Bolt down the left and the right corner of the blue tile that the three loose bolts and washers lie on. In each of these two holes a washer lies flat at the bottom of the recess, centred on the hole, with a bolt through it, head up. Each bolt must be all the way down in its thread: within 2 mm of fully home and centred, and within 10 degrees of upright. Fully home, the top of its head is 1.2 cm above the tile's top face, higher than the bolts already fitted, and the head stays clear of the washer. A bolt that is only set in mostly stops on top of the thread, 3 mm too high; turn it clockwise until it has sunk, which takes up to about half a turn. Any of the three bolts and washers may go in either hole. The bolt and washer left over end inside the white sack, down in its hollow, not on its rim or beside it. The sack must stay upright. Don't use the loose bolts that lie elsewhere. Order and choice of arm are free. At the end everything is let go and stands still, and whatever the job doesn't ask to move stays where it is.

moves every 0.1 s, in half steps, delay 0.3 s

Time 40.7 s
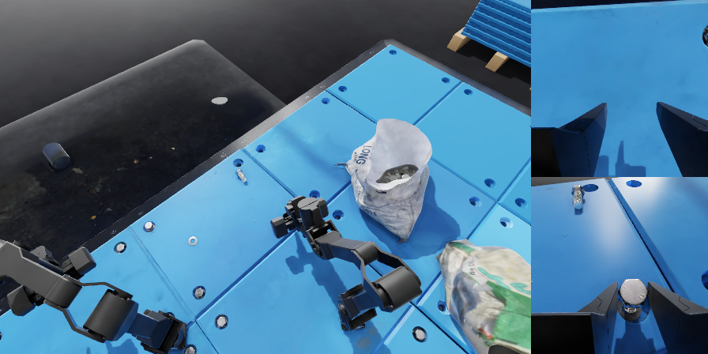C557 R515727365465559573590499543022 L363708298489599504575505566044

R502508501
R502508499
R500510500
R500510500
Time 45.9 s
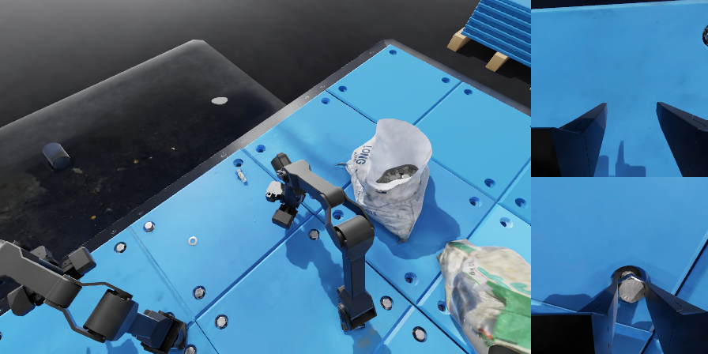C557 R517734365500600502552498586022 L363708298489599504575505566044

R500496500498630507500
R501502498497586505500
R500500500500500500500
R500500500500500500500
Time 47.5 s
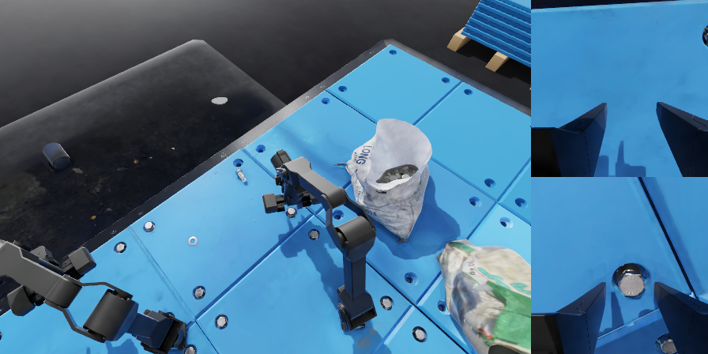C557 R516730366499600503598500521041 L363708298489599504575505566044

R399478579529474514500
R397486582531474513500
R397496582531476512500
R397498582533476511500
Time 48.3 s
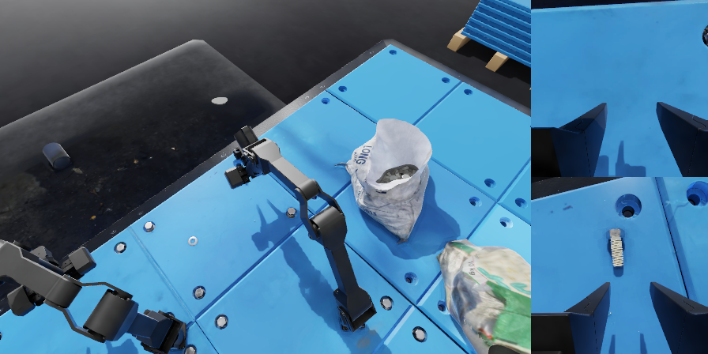C557 R480719395476591535586503551036 L363708298489599504575505566044

R494514508
R499506502
hold
hold
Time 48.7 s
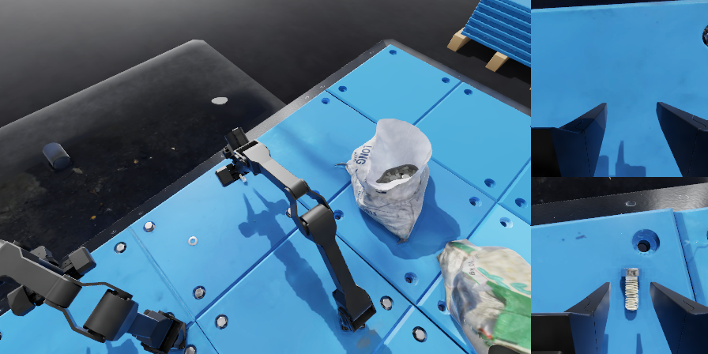C557 R471723402471586542582500557036 L363708298489599504575505566044

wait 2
R501514504
R503524510
R503538510
R502544508
R499540502
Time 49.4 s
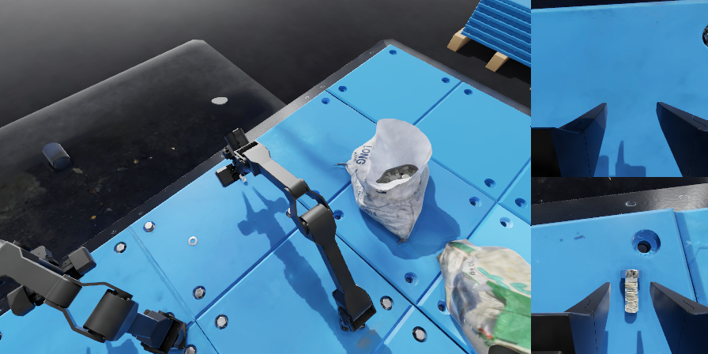C557 R471724402471586542582500557036 L363708298489599504575505566044

R498530501
R498522501
R499516502
R501508502499500498465
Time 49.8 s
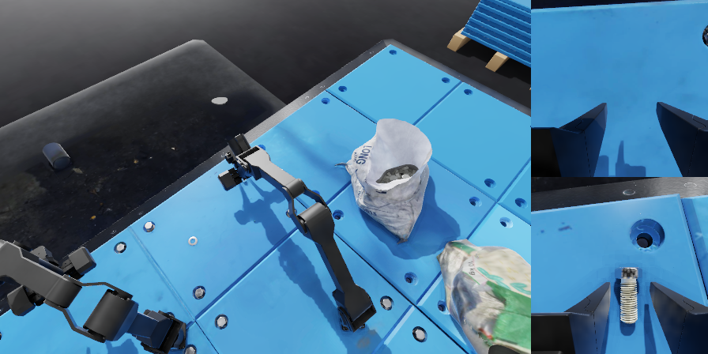C557 R472732403472586542582499557036 L363708298489599504575505566044

R500502500499500498465
R500502500500500500479
R500500500500500500489
R500502500500500500489
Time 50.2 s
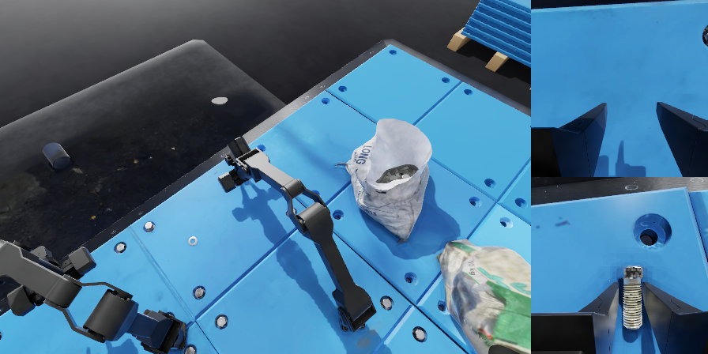C557 R472735403472586542582500557017 L363708298489599504575505566044

R500502500500500500489
hold
hold
hold
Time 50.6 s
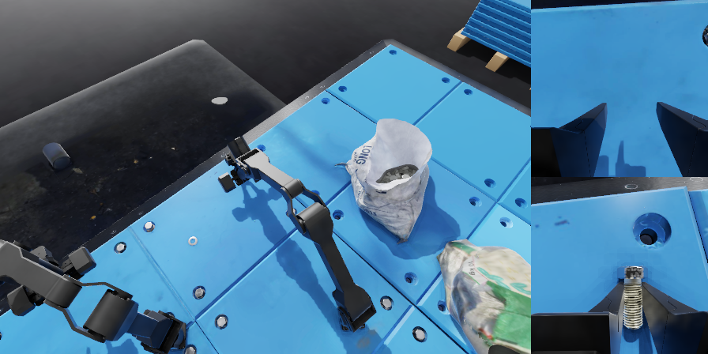C557 R472735403472586542582499557012 L363708298489599504575505566044

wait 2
R504482499
R506462498
R528428489499502498490
R546398480501506498490
R574396469500510494490
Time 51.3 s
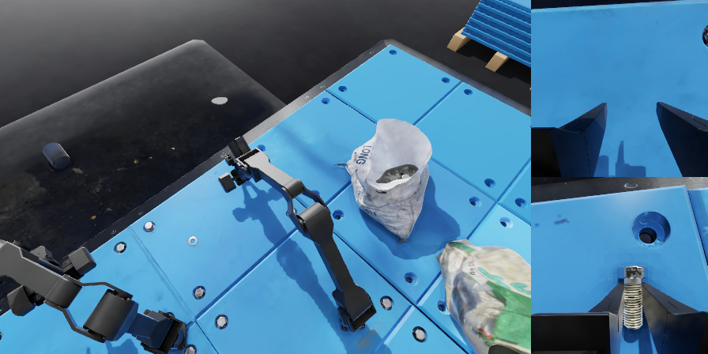C557 R472733403472587541582499557012 L363708298489599504575505566044

R591406462500510492490
R605420455500512492490
R609428454501512491490
R613434453501512491490
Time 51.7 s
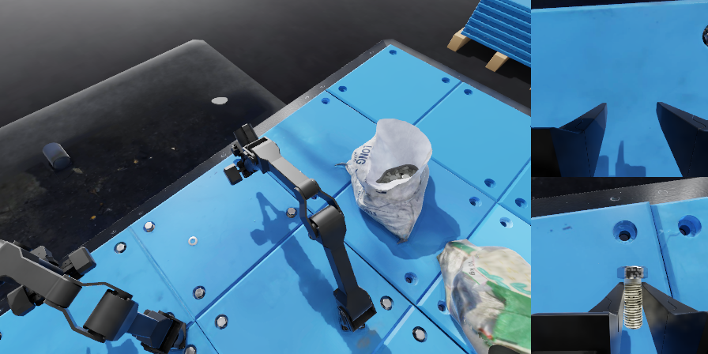C557 R482715399477588542584497553012 L363708298489599504575505566044

R616440450501512491490
R618446449501514491490
R619448453503514489490
R621448457503512491490
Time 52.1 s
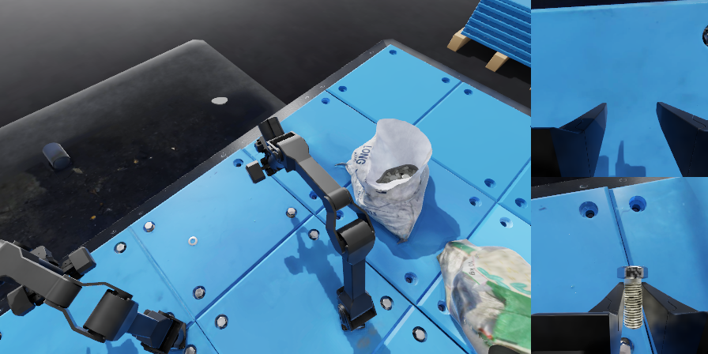C557 R507698388486589544589491545012 L363708298489599504575506566044

R623448458503512491490
R625450466503510491490
R625454470501510491490
R628458482502508493490
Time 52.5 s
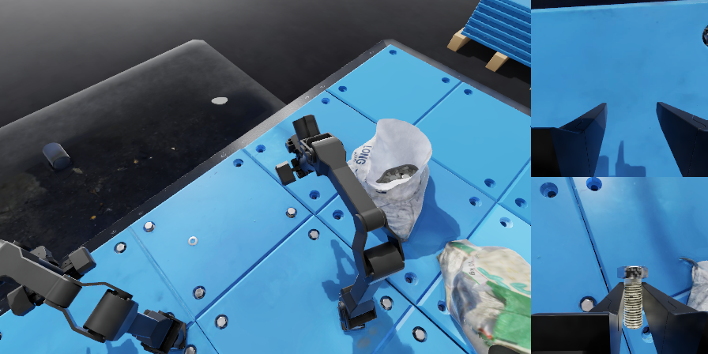C557 R532688380497588547592484537012 L363708298489599504575506566044

R630456487504508493490
R633462503505504494490
R632466514503502495490
R630478529
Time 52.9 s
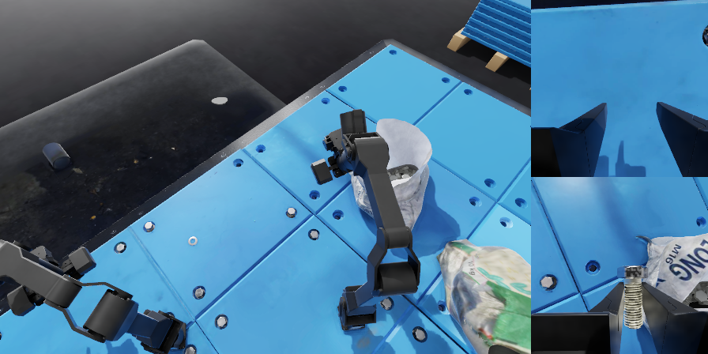C557 R554680376503588548593480531012 L363708298489599504575506566044

R628488536499500498490
R622520538491500499490
R614546536485500498490
R571590528477500501490
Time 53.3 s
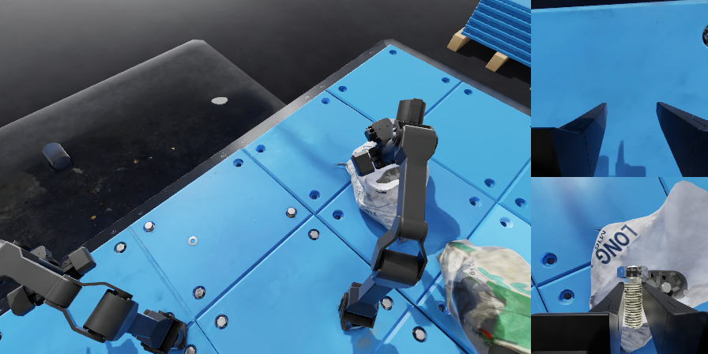C557 R581675380506587549593477530012 L363708298489599504575506566044

R537618518472500504490
R512628511474500504490
R509618508480500502490
R504594505487500500490
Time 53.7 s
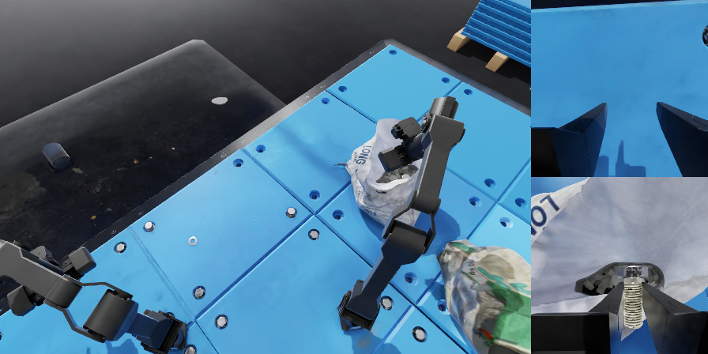C557 R600688386505592538593482532012 L363708298489599504575505566044

R503576503490500501490
R501550502
R501530502
R501512502
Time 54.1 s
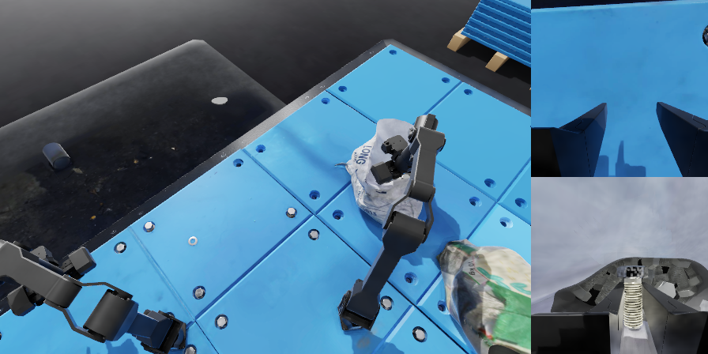C557 R601710386503597525593488534012 L363708298489599504575505566044

hold
hold
hold
R500498500500500500514
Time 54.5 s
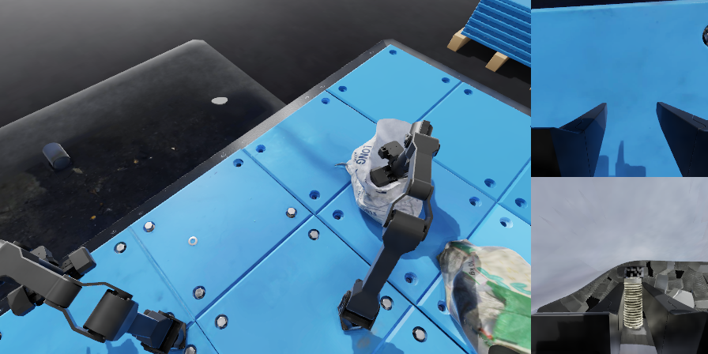C557 R601716386503597523593489534012 L363708298489599504575505566044

R500496500500500500512
R500498500500500500515
hold
hold
hold
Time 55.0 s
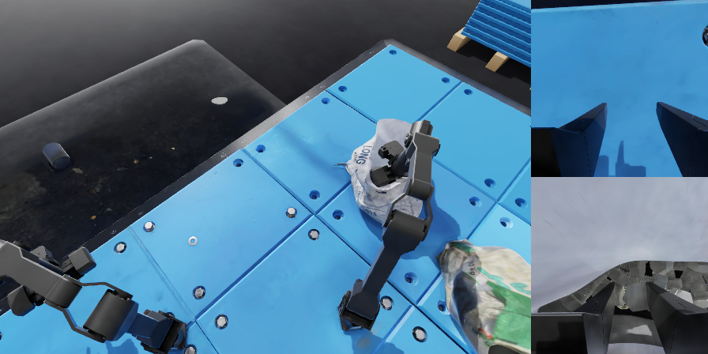C557 R601715386503597523593489534025 L363708298489599504575505566044

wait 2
R498482499
R498464499504500499500
R499420498512500498500
R496390495516500499500
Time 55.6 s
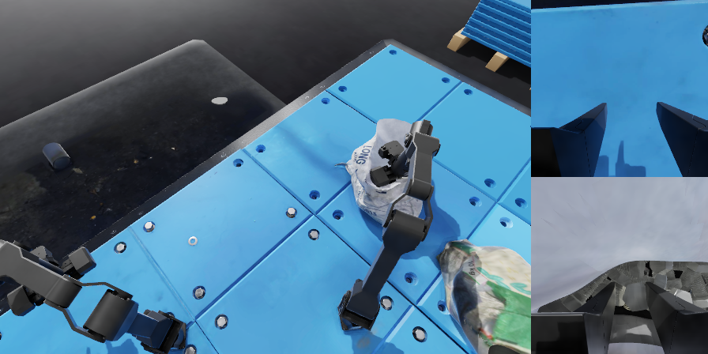C557 R601715386503597523593489534027 L363708298489599504575505566044

R493368492522500497500
R491366490526500496500
R459384483527500498500
R430402475525500499500
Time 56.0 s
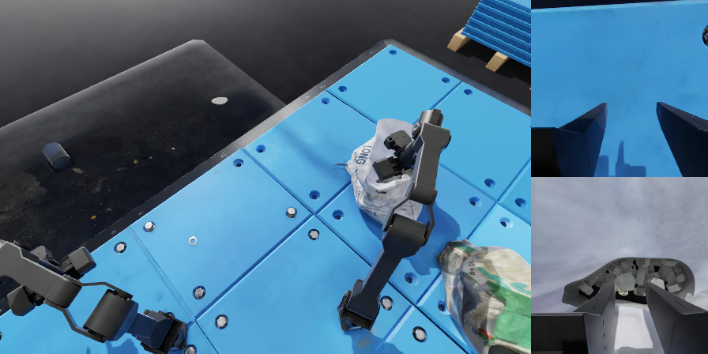C557 R600698386504595531593485533027 L363708298489599504575505566044

R396444467516500499520
R382478463511500501520
R373508461502500501509
R374518463499498502500
